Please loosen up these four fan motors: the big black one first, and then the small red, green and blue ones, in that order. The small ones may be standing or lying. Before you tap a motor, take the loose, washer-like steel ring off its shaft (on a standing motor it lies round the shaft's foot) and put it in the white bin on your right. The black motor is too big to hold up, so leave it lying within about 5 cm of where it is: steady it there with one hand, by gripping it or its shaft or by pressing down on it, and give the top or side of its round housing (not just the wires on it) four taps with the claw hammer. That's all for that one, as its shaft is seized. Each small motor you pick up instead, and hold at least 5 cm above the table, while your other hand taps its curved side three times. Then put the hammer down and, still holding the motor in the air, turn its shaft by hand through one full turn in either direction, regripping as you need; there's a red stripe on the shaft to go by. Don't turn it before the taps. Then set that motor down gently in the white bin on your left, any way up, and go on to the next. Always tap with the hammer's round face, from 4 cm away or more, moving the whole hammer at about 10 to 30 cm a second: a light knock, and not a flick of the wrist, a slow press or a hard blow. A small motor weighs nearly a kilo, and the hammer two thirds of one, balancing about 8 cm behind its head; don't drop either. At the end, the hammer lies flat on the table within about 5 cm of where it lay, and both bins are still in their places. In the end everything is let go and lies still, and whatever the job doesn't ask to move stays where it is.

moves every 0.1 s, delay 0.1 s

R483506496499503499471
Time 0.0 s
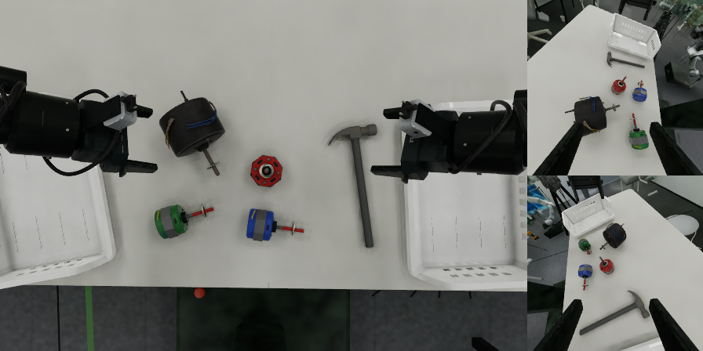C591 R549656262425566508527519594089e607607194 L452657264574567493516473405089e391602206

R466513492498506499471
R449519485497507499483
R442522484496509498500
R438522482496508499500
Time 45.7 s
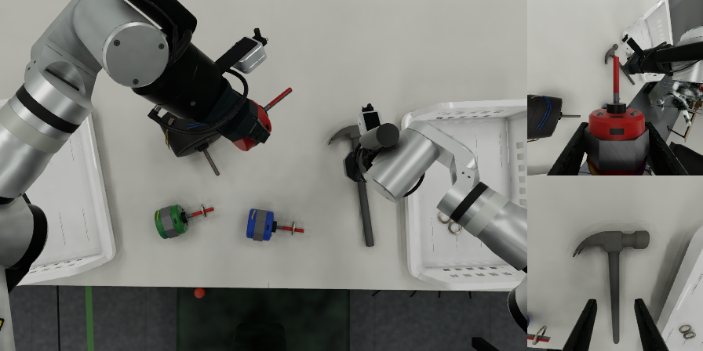C591 R556708254501600500599499513049e591611212 L493647268552581473564442450070e423596234

R498528499
R498525499
R498514499500500501460
R498505498500500501460
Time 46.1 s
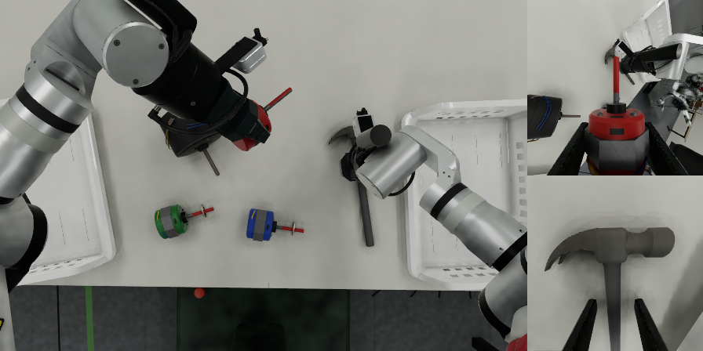C591 R555718254501600500599499513042e585616212 L493647268552581473564442450070e423596234

R500501499500500500465
R500500500500500500481
R500500500500500500481
R500500500500500500481
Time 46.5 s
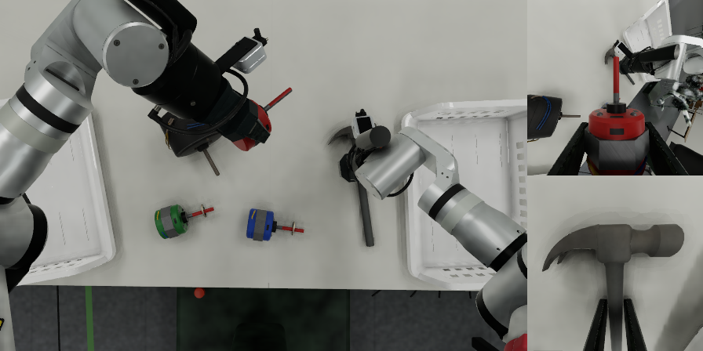C591 R555719253500600500599500513020e585616211 L493647268552581473564442450070e423596234

R500485500
R500469500
R496457504505492500490
R491452507510484499490
R483464505514475497490
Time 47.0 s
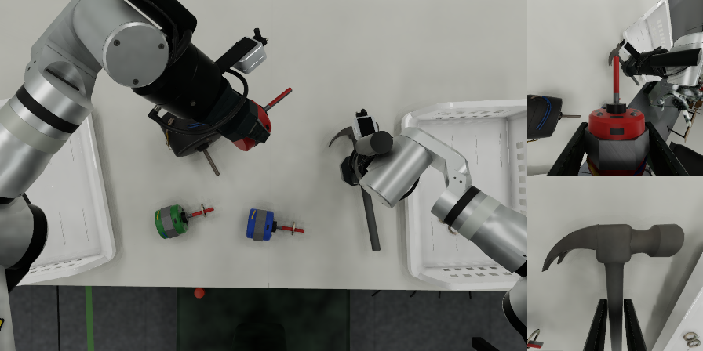C591 R553707252501600503598499521020e591612211 L493647268552581473564442450070e423596234

R479477504517469495490
R474481502517467493490
R473480503517467492490
R468476503518467492490
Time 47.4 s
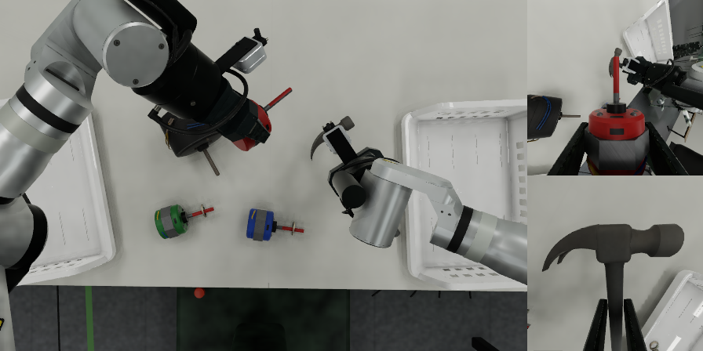C591 R545698254503596527579481559020e595608211 L493647268552581473564442450070e423596234

R464473502518467492490e495503502
R461468502519467494490e496502502
R460465502519468495490
R468471502518468494490
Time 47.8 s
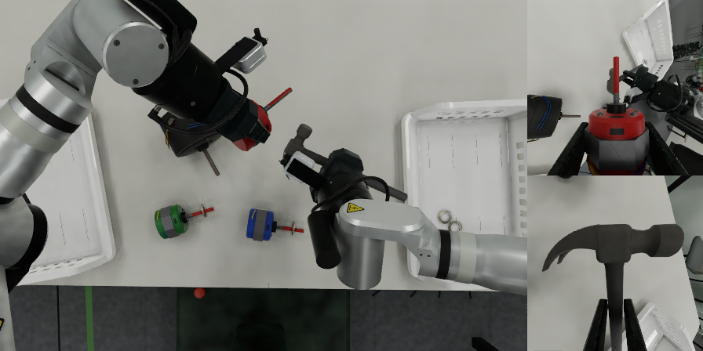C591 R532687255495585552540454579020e594608212 L493647268552581473564442450070e423596234

R475476505518468494490
R484483504518468493490
R488486505519469492490
R494491504516476493490e510495494
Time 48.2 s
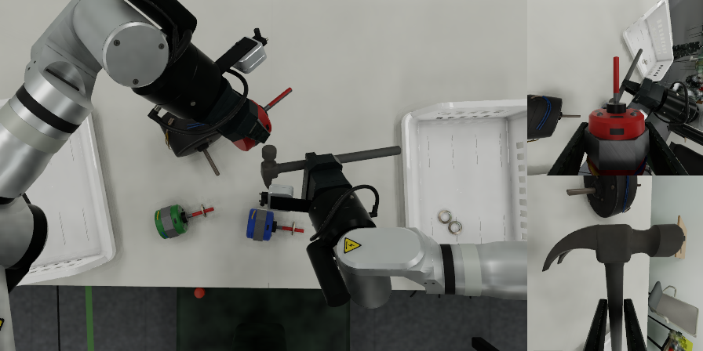C591 R522679256475572565496432573020e595605213 L493647268552581473564442450070e423596234

R496493504513482495490e509498493
R500497503507491497490
R501498502503498499490
R499498502
